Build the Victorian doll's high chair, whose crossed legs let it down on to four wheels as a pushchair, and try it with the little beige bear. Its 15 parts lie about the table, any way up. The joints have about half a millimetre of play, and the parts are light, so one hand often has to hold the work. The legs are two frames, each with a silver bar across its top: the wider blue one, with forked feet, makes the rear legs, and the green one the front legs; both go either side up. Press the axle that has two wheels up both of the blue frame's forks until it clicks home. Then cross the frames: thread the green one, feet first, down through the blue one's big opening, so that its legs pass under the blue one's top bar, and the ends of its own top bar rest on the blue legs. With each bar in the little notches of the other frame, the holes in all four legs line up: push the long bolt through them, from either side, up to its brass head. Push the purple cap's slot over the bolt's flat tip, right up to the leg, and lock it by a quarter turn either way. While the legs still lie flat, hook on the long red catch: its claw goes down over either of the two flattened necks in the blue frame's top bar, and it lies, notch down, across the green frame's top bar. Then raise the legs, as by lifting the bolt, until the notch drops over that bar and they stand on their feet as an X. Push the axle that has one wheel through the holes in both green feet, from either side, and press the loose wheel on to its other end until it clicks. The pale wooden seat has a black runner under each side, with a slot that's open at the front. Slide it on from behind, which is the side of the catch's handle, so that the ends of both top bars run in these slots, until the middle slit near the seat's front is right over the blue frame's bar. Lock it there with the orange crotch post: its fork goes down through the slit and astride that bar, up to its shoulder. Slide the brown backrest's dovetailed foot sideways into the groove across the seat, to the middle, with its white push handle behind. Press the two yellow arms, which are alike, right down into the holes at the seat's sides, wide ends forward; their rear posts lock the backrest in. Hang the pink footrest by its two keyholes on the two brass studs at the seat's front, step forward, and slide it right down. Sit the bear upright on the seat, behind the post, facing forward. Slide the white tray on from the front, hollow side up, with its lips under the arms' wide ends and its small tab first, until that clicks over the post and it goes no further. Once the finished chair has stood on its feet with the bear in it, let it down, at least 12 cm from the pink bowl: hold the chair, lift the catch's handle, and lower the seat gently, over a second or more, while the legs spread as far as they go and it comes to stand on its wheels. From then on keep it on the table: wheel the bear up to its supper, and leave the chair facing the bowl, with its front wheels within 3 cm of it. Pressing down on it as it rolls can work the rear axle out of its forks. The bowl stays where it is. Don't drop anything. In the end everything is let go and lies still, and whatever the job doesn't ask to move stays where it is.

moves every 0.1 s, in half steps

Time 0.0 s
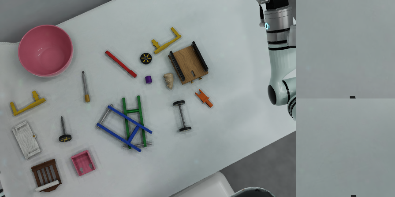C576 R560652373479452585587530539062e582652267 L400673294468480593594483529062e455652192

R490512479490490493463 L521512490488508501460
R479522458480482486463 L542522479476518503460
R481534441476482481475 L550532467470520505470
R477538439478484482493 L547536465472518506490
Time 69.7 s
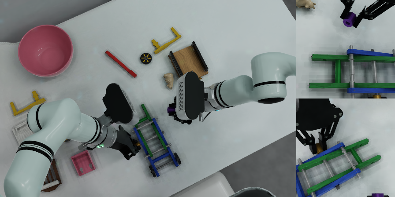C576 R515728297452588503499497600016e598624295 L491730273543590494544473414012e448629233

R514506473528474503490e544544453
R511506474526476502490
R510506476529476501490
R507506477530476499490
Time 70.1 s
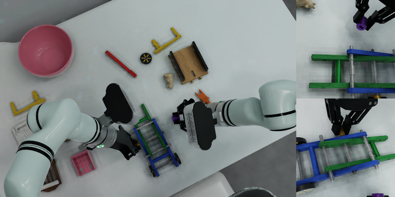C576 R518729292450586512481476595016e605631286 L491730273543590494544473414012e448629233

R503504477530478499490
R502504479530478498490
R499506479531478496490
R494504481531480496490
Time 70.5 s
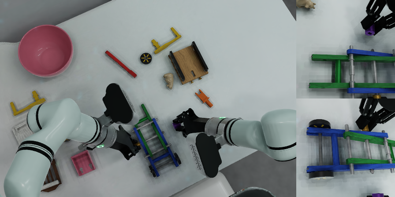C576 R518730288449583523465456583016e608638277 L491730273543590494544473414012e448629233

R493500487517488497490
R491500491505496498490
R488498501e496514482
R483498498e494516481
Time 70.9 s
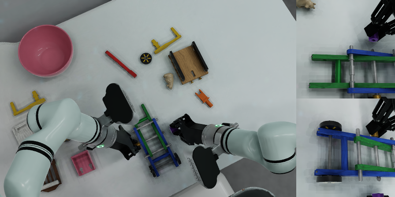C576 R516730286449583525461452579016e607642272 L491730273543590494544473414012e448629233

R486498497
R486500497503500499490
R491498500
R496498503
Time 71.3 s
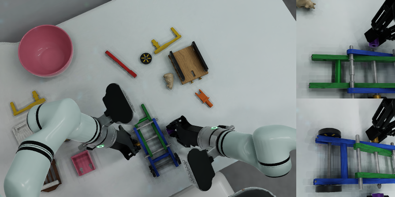C576 R514730285450583525462452579016e606644271 L491730273543590494544473414012e448629233

R500500504
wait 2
R498498504
hold
R494498504502498501490
R488496505503496504490
R486496502
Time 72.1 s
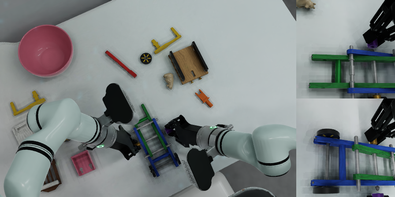C576 R513730285449582526461451578016e605644271 L491730273543590494544473414012e448629233

R487498498
R492500498
hold
hold
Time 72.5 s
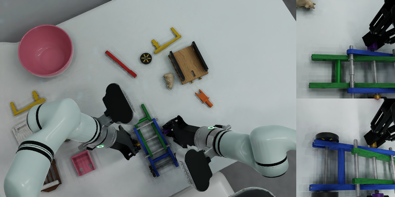C576 R512730285448582526461451578016e604644271 L491730273543590494544473414012e448629233

hold
R495500497
R489500495
R489498495
R493498496
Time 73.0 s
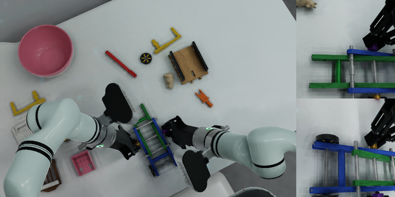C576 R511730285449582526461450577016e603645270 L491730274543590494544473414012e448629233

R493498496
R494498495
R496498495
R496498495
R496498495
R496498495
R496500495
R496500495
R495498497
R496498495
R496498495
R496500495
R496500495502500501490 L501500498498500499490
R495498497505500503490 L501500498495500497490
R497498496506500505490 L503500499493500496490
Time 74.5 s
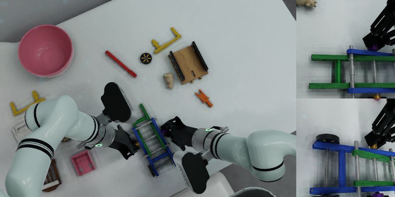C576 R510730285448580528461448576016e603646269 L491730274544590492544471415012e449629234

R499500497504500505490 L503500499493500496490
R499500497499500502490 L503500499498500499490
R497500496495500497490 L502500501505498503490
R496500498491500495490 L502500501510500503490
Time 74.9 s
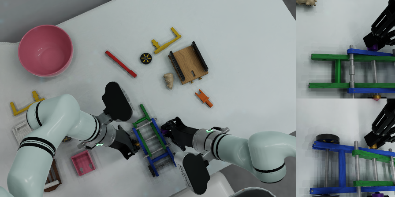C576 R510730284448581527461449577016e604646269 L491730273543590493544472415011e449629234

R496500498489498495490 L502500501510500503490
R500498500491498495490 L499500502508500502490
R499498502491500495490e493492519 L499500502508500502490
R500500500480500490490e476478551 L498500504516500508490
